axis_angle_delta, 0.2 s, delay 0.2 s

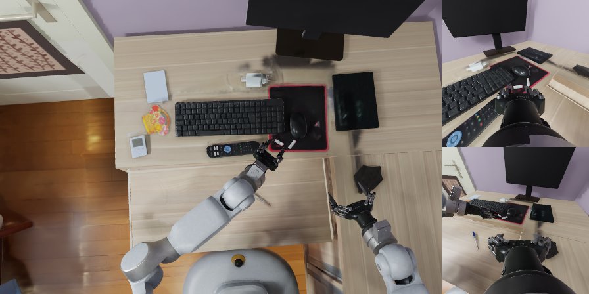R 411 -340 182, 77 21 -61, 26 -96 0, 102. L 583 -158 97, 59 -56 -57, -68 -73 1, 45. Camera 368 62 1509, 15 -1 -99, -8 -100 0

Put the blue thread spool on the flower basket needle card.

left position: 0.2 0.0 0.1; rotation: 0.69 -0.10 0.71 0.6; gripper: 4.9
